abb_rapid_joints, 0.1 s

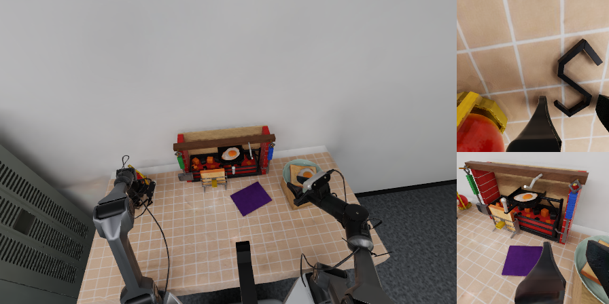R joints -25 55 -31 79 52 -95, 281 -244 265, 82 46 -33, 48 -87 -1, 42. L joints 13 127 -90 7 56 105, 415 418 13, 1 13 -99, -99 11 1, 55. Camera -121 14 939, 65 -4 -76, -10 -99 -3
T_ROB_R: MoveAbsJ [-25.0,54.5,-31.2,78.8,51.9,-95.3], vmax, fine, tool0;
T_ROB_R: g_MoveTo 41.6;
T_ROB_L: MoveAbsJ [13.5,127.3,-89.7,6.9,55.8,105.2], vmax, fine, tool0;
T_ROB_L: g_MoveTo 55.3;

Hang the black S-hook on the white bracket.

T_ROB_L: MoveAbsJ [13.4,127.6,-89.3,7.4,55.0,104.7], vmax, fine, tool0;
T_ROB_L: g_MoveTo 56.5;
